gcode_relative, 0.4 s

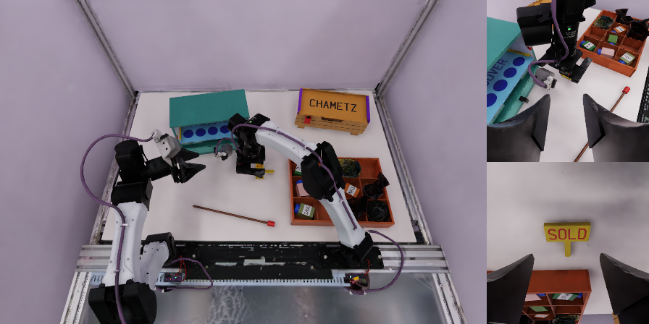R 329 -3 59, 1 7 -100, 100 -2 1, 88. L 235 185 262, 48 -87 -14, -87 -49 1, 43. Camera -159 29 954, 49 3 -87, 1 -100 -2

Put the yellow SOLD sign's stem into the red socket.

T1 G91 G1 X-0.4 Y0.7 Z-1.3 A0.1 B-0.1 C0.1 S88.4
T2 G91 G1 X0.0 Y0.0 Z0.0 A0.0 B0.0 C0.0 S43.9
